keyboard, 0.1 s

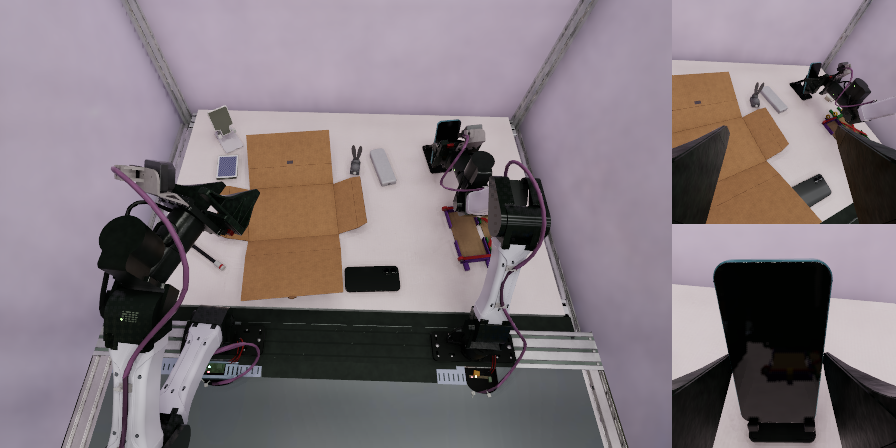R 338 825 749, -16 -2 99, 99 1 16, 72. L -177 522 367, 45 -7 89, 82 -37 -44, 87. Camera 930, 0 87 49, 100 0 0

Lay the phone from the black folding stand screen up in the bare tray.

R> d2 r11 s8 x41
